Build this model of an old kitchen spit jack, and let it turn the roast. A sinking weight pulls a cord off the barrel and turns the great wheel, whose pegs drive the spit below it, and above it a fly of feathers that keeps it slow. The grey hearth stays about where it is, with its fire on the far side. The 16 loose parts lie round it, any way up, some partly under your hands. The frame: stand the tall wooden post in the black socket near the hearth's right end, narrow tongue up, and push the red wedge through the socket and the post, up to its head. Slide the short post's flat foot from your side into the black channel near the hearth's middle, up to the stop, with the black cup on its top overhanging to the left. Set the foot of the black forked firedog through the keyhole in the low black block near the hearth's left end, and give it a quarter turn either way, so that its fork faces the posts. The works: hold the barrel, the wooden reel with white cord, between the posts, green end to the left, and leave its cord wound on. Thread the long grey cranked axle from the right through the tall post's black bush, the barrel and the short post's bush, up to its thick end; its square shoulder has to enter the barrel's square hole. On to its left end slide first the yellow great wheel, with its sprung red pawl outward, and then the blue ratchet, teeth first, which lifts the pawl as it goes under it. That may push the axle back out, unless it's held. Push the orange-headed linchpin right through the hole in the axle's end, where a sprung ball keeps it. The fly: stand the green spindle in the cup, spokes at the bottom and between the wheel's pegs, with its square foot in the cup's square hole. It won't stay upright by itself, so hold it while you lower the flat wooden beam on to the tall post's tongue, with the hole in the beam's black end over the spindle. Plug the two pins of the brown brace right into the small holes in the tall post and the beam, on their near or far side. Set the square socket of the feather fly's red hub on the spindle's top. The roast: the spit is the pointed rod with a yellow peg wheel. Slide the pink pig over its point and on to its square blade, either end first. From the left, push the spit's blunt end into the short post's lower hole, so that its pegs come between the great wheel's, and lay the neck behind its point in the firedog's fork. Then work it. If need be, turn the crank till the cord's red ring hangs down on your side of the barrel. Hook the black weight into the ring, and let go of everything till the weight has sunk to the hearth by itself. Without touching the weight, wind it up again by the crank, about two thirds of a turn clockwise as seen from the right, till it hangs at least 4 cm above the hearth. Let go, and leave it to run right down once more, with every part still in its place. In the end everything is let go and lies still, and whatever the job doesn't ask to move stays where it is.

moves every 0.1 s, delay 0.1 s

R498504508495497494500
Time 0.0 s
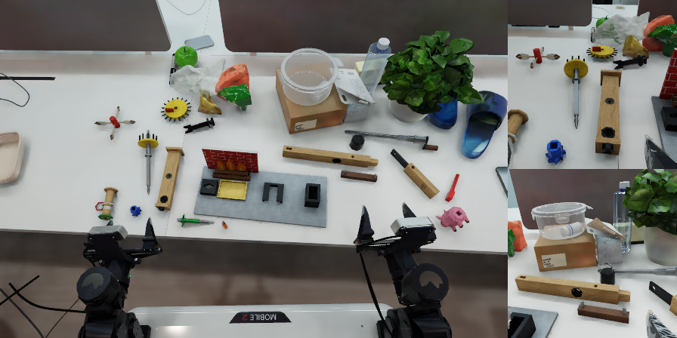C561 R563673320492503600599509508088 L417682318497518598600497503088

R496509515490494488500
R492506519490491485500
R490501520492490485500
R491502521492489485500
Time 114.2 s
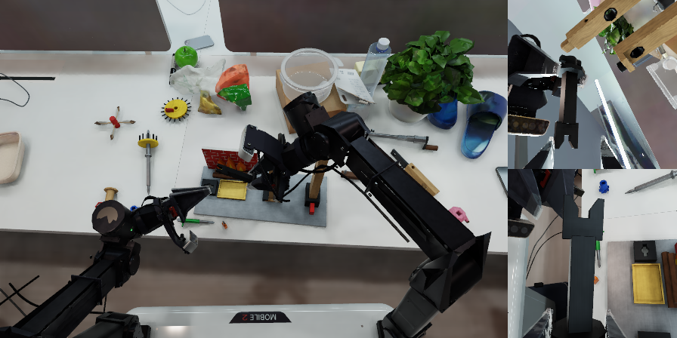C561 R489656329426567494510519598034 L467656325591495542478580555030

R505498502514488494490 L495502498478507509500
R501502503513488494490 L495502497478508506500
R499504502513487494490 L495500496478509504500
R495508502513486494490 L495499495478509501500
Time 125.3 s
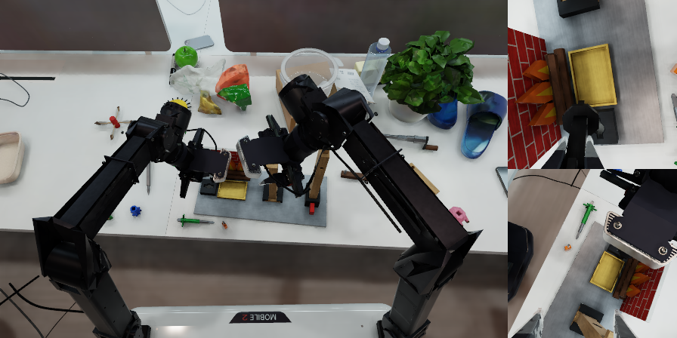C561 R494650331440580498470480593045 L462684349536592512476522405012

L487514505488489516490
L487513504489490515490
L490509501492493512490
L493508498495497507490
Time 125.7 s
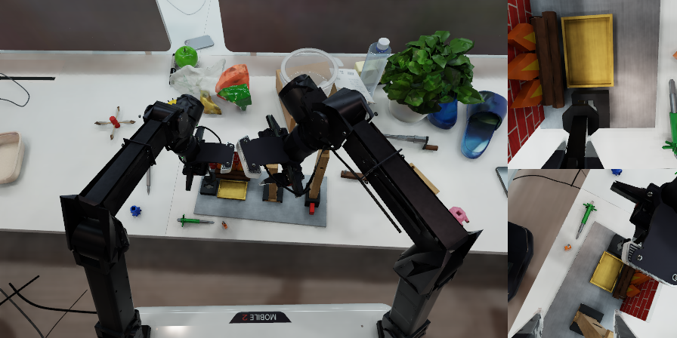C561 R494650331440580498470480593045 L459689353520598503487506401012

L494508497497499504490
L495508497498500503490
L495509498498500504490
L496509499498499504490
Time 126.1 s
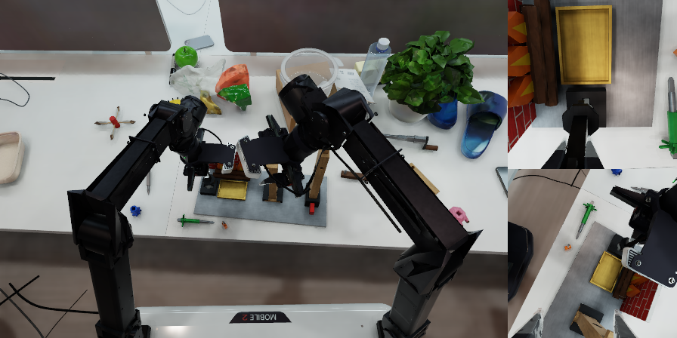C561 R494650331440580498470480593045 L458692353517599500489502401012

L496509499499499503490
L497505498
L497502498
L497500498
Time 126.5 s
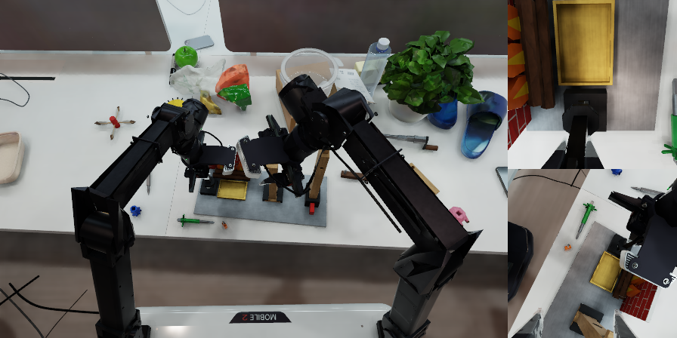C561 R494650331440580498470480593045 L458695353516599500490501401012

L497500497
L496500497
L496500497499501503490
L497499498
L499499499
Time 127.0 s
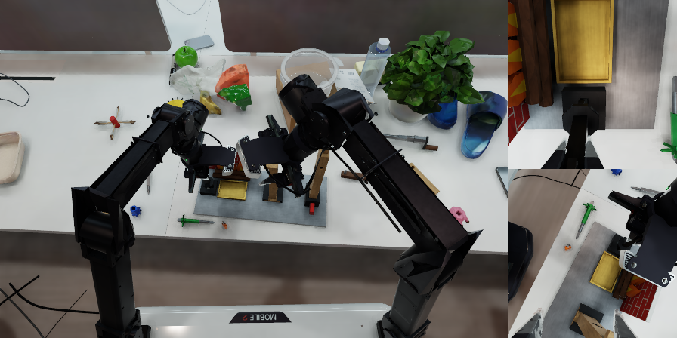C561 R494650331440580498470480593045 L457695353514599499490501401012

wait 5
L500501500
L500502499
L500503499
L500505500
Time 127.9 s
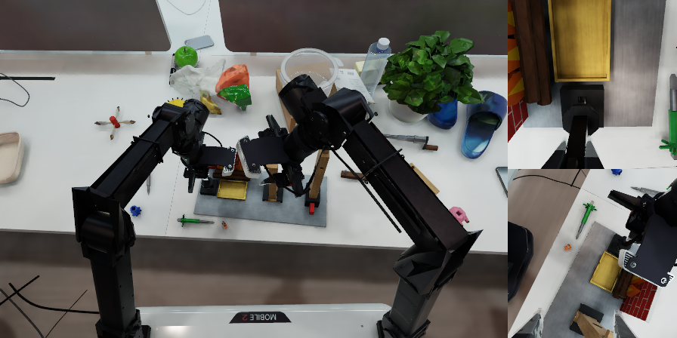C561 R494650331440580498470480593045 L457695352513599499489500401012

L500507501
L500507501
L500507501
L500508500
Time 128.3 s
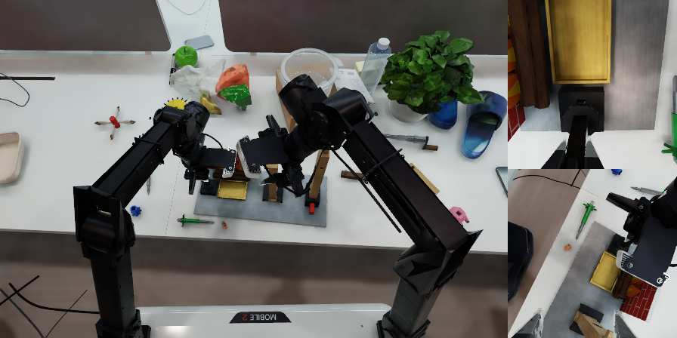C561 R494650331440580498470480593045 L457697352513599499489500401012

L500507500
L500507500
L500508500
L500508500
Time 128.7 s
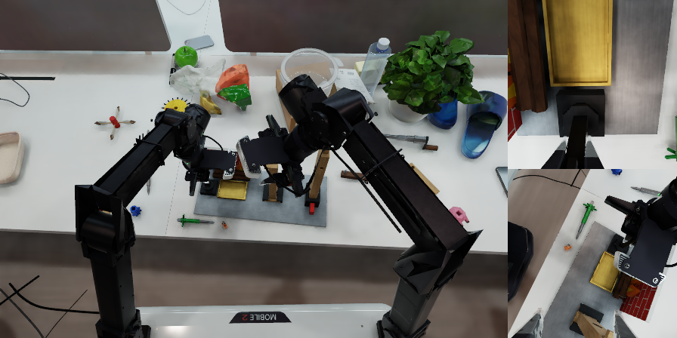C561 R494650331440580498470480593045 L457699352513599499489500401012

L500505500
L500500500
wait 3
L500500500500492500490
L500500500500483500490
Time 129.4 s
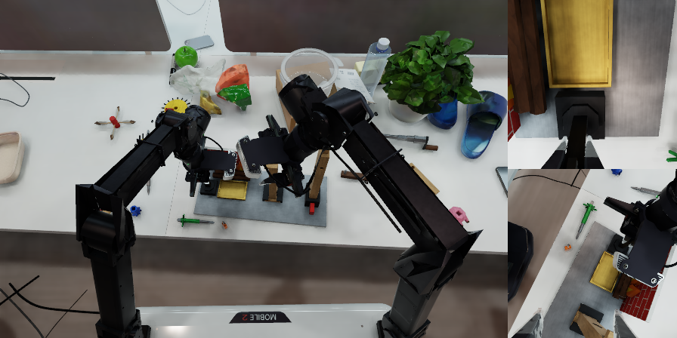C561 R494650331440580498470480593045 L457700352513599499490500400012

L500500501500478499490
L500500501500476499490
L500500501500476499490
L500500501500475499490
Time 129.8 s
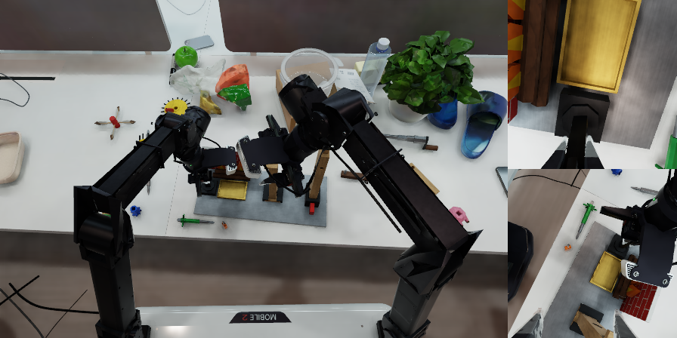C561 R494650331440580498470480593045 L457700353513599502513501401012

L500500501500474499490
L500500501500475500490
L500500500500476500490
L499500500500476499490
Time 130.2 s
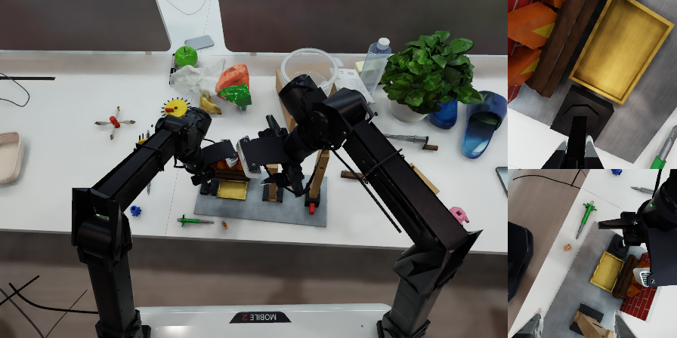C561 R494650331440580498470480593045 L457700353512599506542501409012

L499500500500475499490
L500500501500475499490
L499500500500476500490
L499500500500475499490
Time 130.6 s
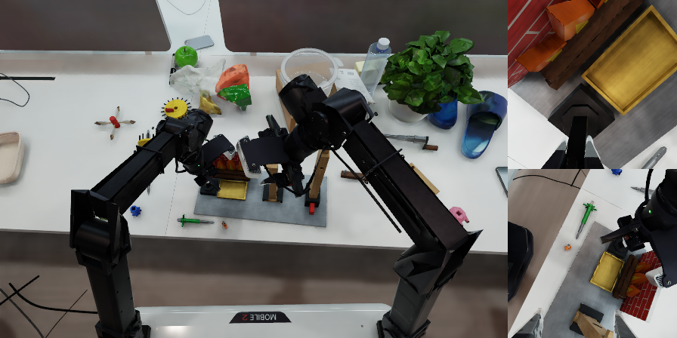C561 R494650331440580498470480593045 L457700353510599509566500425012

L499500500500475499490
L499500500500476499490
L500500500500476500490
L499500500500476500490
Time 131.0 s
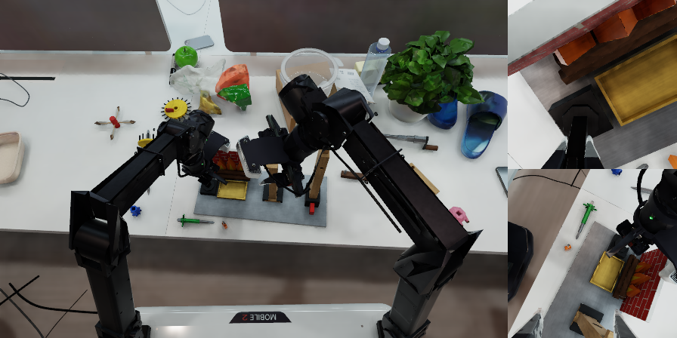C561 R494650331440580498470480593045 L457700353507599511585500447012

L499500500500475499490
L499500500500475499490
L499500500500475499490
L500500500500476499490
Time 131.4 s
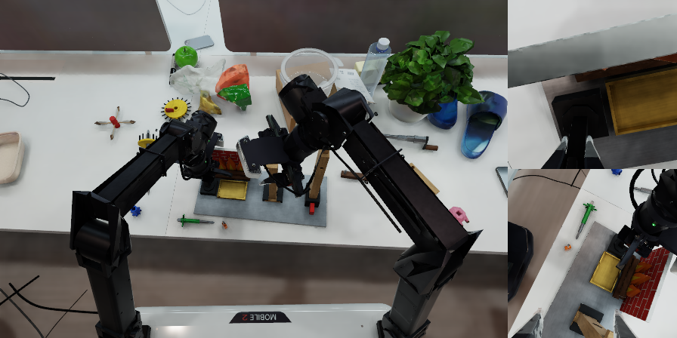C561 R494650331440580498470480593045 L457700353503599513596500474012

L500500500500484500490
L500500499500493500490
hold
hold
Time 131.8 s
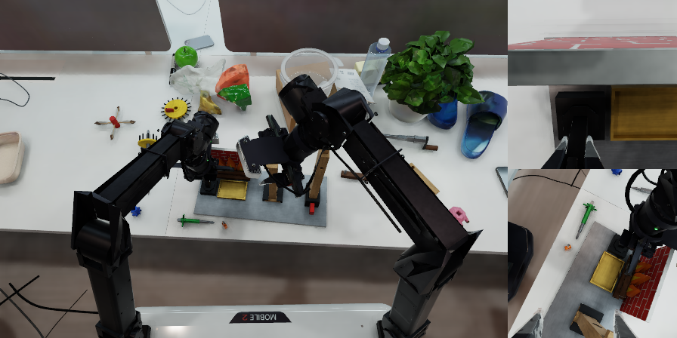C561 R494650331440580498470480593045 L457700353501599513599500490012

hold
L500500500500499500515
L500500500500499500515
L500500500500499500512
hold
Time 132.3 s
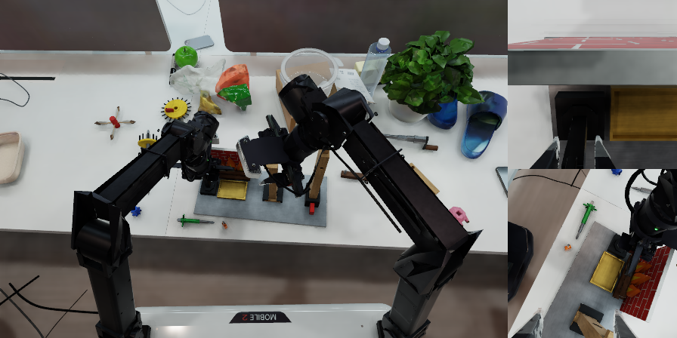C561 R494650331440580498470480593045 L457700353501599513600500491024

hold
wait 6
L500487498
L499473496
L499464495
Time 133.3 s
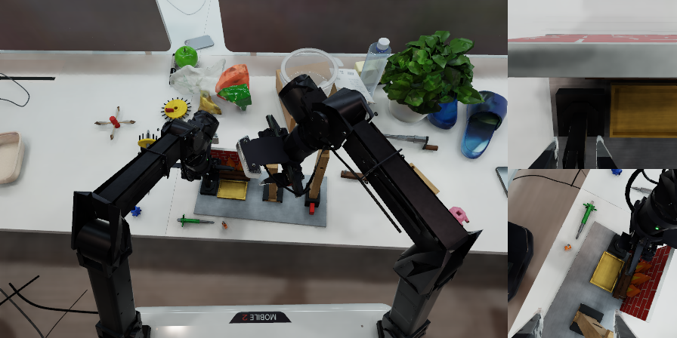C561 R494650331440580498470480593045 L457698353501599512600500491025

L499462494
R506494510497508500500 L492473493500492499500
R511489520494515500500 L485483493499484499500
R516491525492519501500 L482490495499479498500
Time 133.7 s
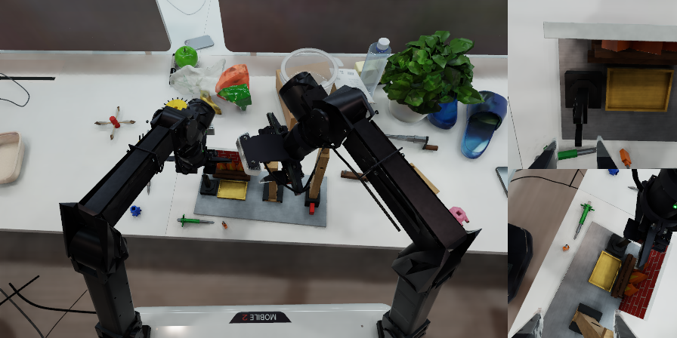C561 R494648333439579500474481595045 L456687351501599513600499496025

R517496525491520501500 L482492496499477498500
R517499524491520501500 L483493496499477498500
R517500523491520501500 L483494496499478498500
R519502523491521502500 L482495496499478498500
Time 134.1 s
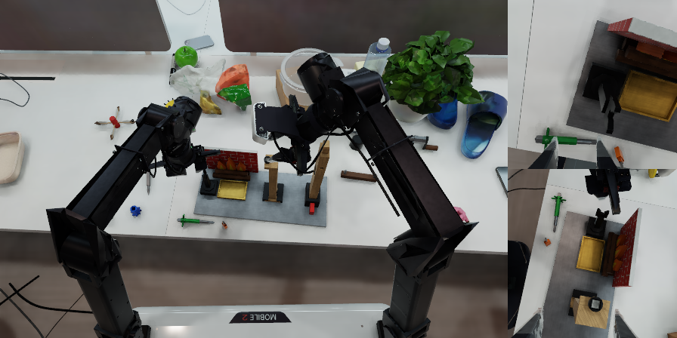C561 R500646342439579506496489599045 L450684350500599512598498521025

R520503523491521502500 L483495496500477497500
R520504524492521502500 L483496496500477497500
R520505524492520502500 L483497496500477497500
R522505524493520503500 L484498496499478497505
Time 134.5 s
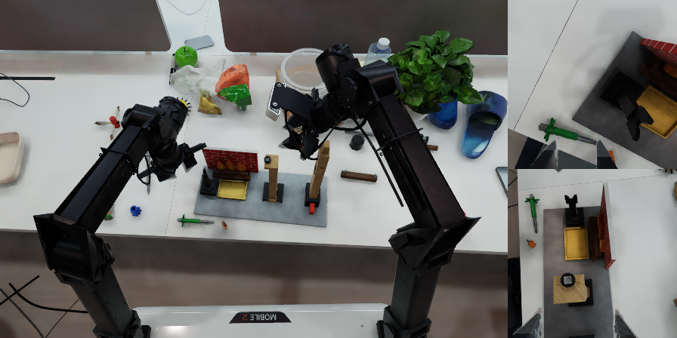C561 R508647351440579514525502597045 L443683348499599510586496550025

R523506524493521503500 L485498496499478497505
R523506523493521503500 L484498496499478498505
R523506522493520503500 L483499496500477498500
R525508521493520504500 L483499496500477498500
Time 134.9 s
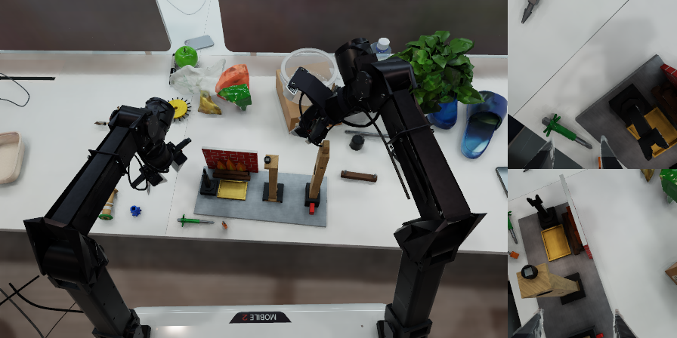C561 R517649360441578521548512587045 L437683346498600509569495572031

R526510520493520504500 L483499497500477498500
R526508520494521504500 L484500497500477498500
R526506519494520504500 L484500497500478498500
R526505517495519504500 L485500497500479497500
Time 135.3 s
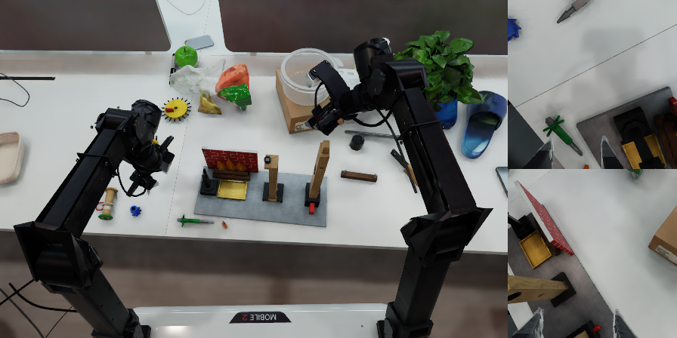C561 R526654367443578528567523571045 L431683345498600507546495589031

R523505514496517504500 L487500498501482498500
R518505511497514503500 L490500498501485498500
R511500507499508502500 L494499500501491499500
R510499506500507501500 L495499500500493499505
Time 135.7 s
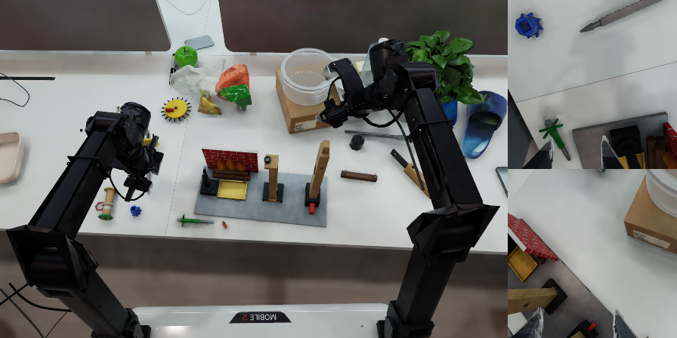C561 R534657371446577533577531555045 L426684344498600507526494596031

R510500505499507501500 L495500500500493499505
R510500505499507501500 L495500499500493499500
R509500505500506501500 L495500499500494499500
R508501505500505501500 L496500499500494499500
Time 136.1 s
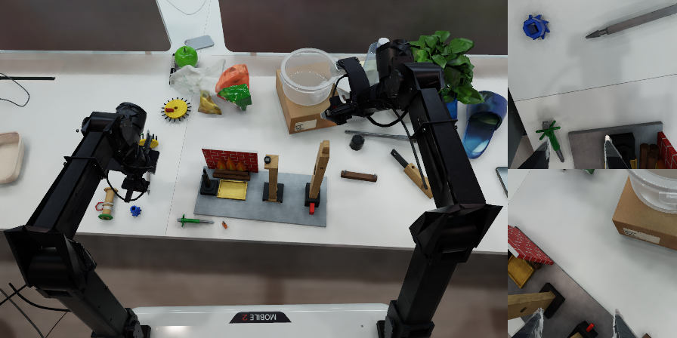C561 R537657373447577535581534548045 L425684344498600506518494598036

R509500504500505501500 L495500499501494500500
R508499504500506501500 L496500499501495500500
R506499503500504500500 L496499500501496500500
R504497502 L497499501
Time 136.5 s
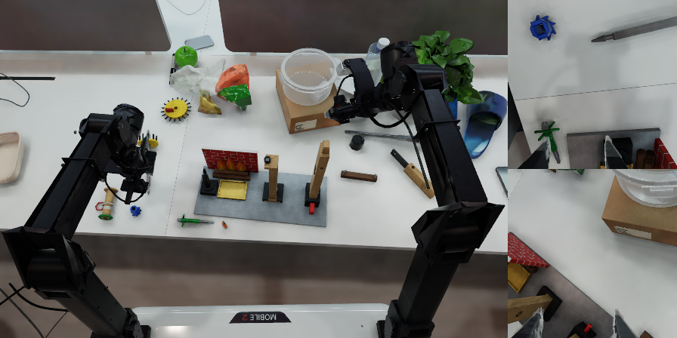C561 R539659374447577536583536543045 L424684343498600506512494599036

R503497502 L498499500
R502498501
R502498501 L499498500
R502499501 L499498501
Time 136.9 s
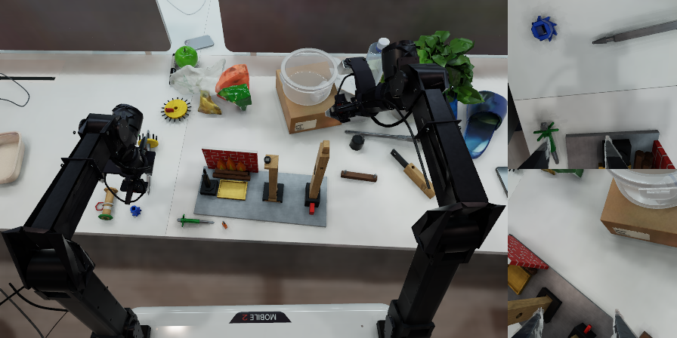C561 R540658374448577537583536543045 L423684343498600506510494599036

R502499501
R502499501
R512503505499508502500 L493500499500492499500
R523507509496515505500 L488502498500484499500
R531510512495519506500 L484504497499479498500
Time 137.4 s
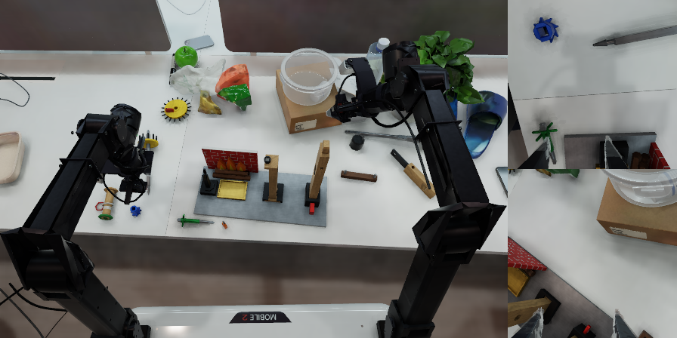C561 R542659375449577539585538538045 L422684343498600507505494600036

R531511512495520507500 L485505497499478498500
R530511510495520507500 L485505497499478498500
R529509509496519507500 L485505497500478498500
R531509508496519507500 L486505496500478498505
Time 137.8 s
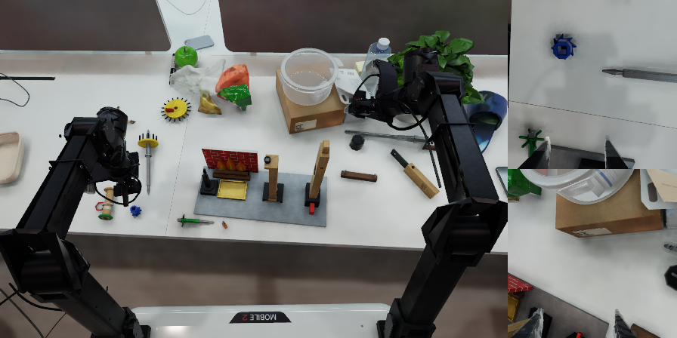C561 R554664379454576545588546512045 L415685342497600505477494597036

R532510508496519507500 L486505497500478497505
R532512507496519508500 L486506497499478497505
R532512506497520508500 L486507497499477498500
R531513504497520508500 L485508496499477498500
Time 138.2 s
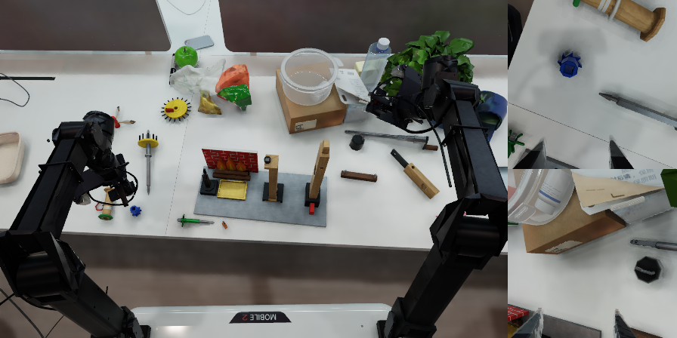C561 R567669381459576551583554487045 L409687341497600505451495587041

R531511504497519508500 L485508496499478498500
R532512503497519508500 L485509497499478498500
R533514502498519508500 L486509497499478497500
R533516501498519509500 L487511497499478497500
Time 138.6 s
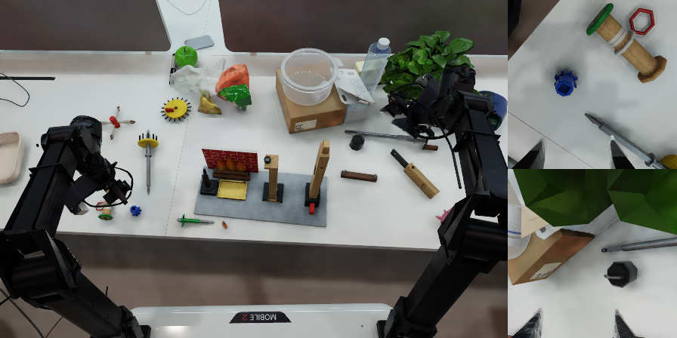C561 R577674382464575556573560467045 L403688340497600504431495572042

R533514501498519508500 L486511497499478497500
R532514500498519509500 L486512497499478498500
R532517498498519509500 L486512497499478498500
R532520496498519509500 L487512497499478498500
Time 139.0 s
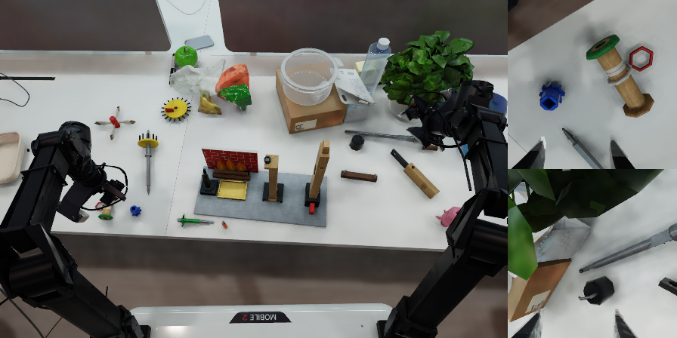C561 R591681381471573562553566446045 L396692338498600503412497547042

R533521496499519509500 L486513497499477498500
R531522496499518509500 L487513497499478497500
R527521497499516508500 L489513497499481497500
R520517497500512506500 L493511497499486498500
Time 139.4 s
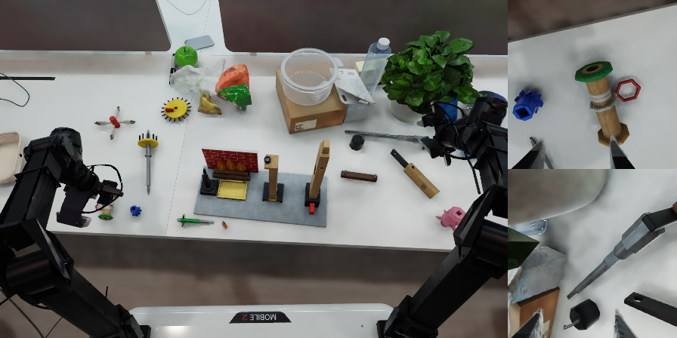C561 R603689379478572565531569434045 L390696337498600502402497521042

R516515498500510504500 L495510498499489498500
R512513498500508503500 L496509499499491498500
R511513498500506503500 L497509499499493498500
R509511499500505502500 L498508498499494498500
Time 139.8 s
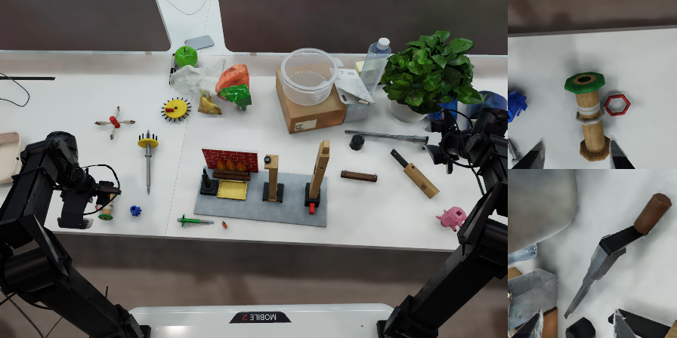C561 R608694378482572567519570431045 L387698336498600501400498507042

R507509499500504502500 L499507498499495498500
R506508499500503502500 L500506498499496498500
R506508499500503501500 L500506499499496498500
R505509499500503501500 L500506499499496498500
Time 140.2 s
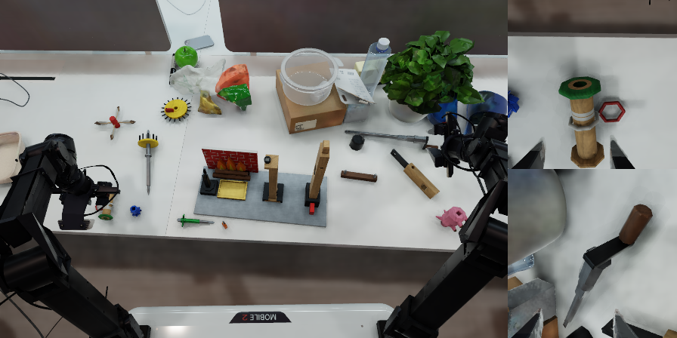C561 R611696377484572568514570430045 L386699336498600501400498501042

R506508499500503502500 L500506499499497498500
R504506499 L501505499
R502504499 L502504499
R500503500 L502504499
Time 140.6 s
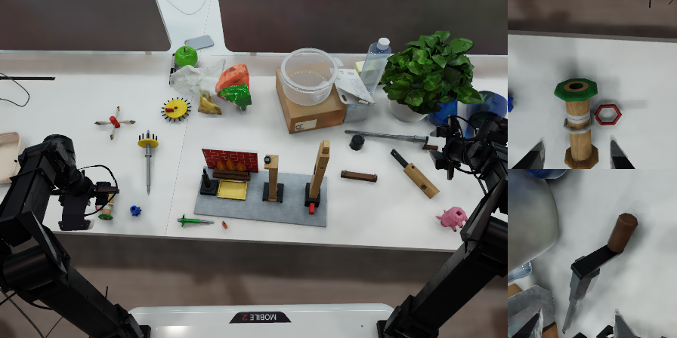C561 R613698376485571568510570429045 L385700336498600501400498498042

R499502501 L503504499
R499502501 L502503499
R499502500
R499502500
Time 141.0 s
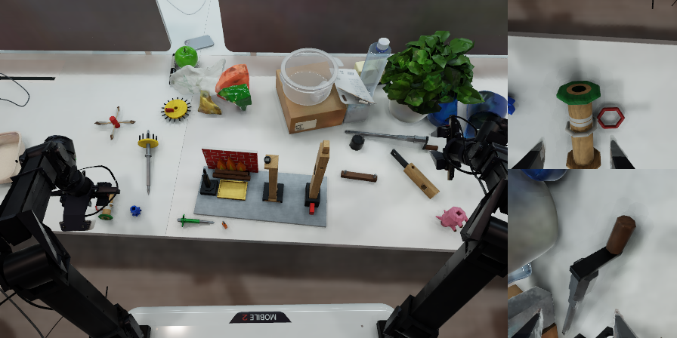C561 R613699376485571568510570429045 L386701336499600500400499498042

hold
hold
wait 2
R498507507 L500510500
R497512513 L500518500
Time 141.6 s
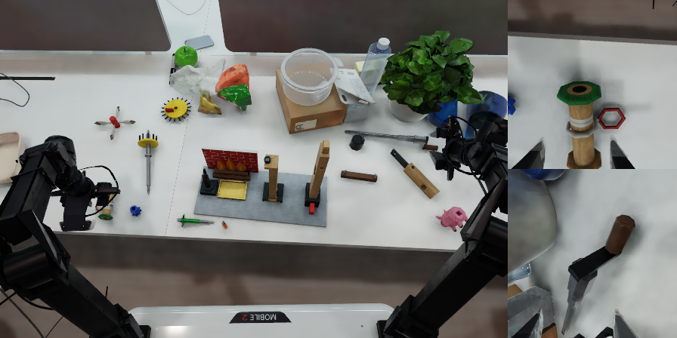C561 R613699377485571569510570429045 L386702336500600500400500498042

R498513515 L499521501
R501508513 L499516502
R502506511 L499513502
R502503507 L499507502
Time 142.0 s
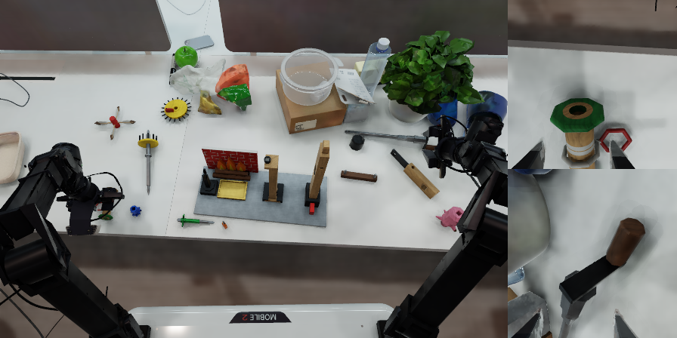C561 R611704381483571568510570429045 L386709335500600500400500498042

R502502506 L499506502
R503502506 L500506501
R502503506 L500508500
R501504506 L500508501
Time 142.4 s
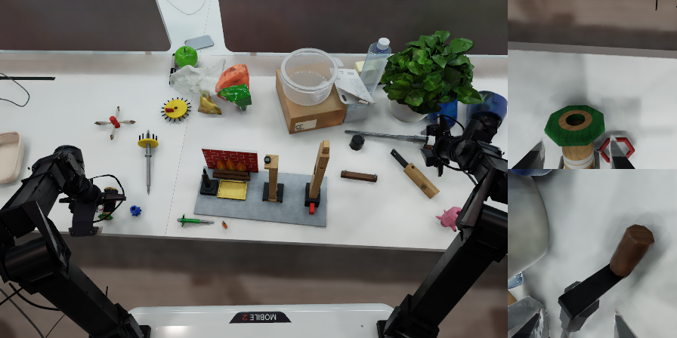C561 R611706383484571568510570429045 L386711336500600500400500498042

R501504507 L500508501
R502502506 L500506501
R503500503500501498460 L500502501501500500460
R503498502500501498460 L500500501501500500460
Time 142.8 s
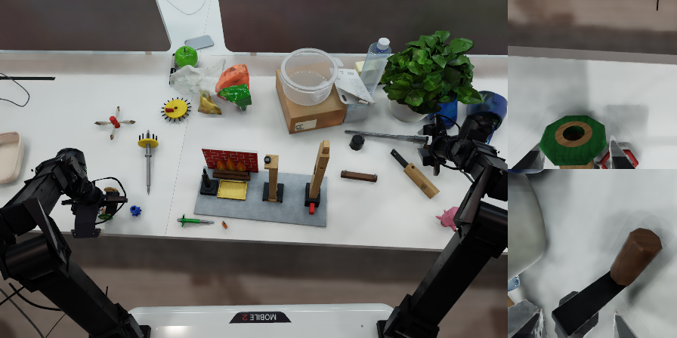C561 R610708385484571568510570429038 L386714335500600500400500498036

R503498501500500499469 L500500501501500500471
R504501499499501499476 L500499501501500501479
R503501499499501499476 L500499501501500501479
R503500499499500498476 L499500501500500501479
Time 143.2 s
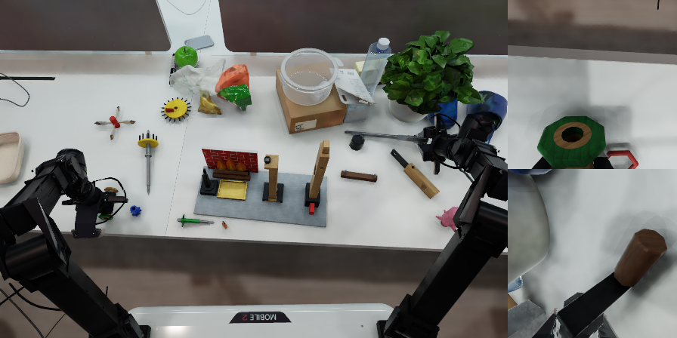C561 R610708386484571569510570430025 L386714336500600500400500498021

R503500499 L500499501
R502501499
hold
hold
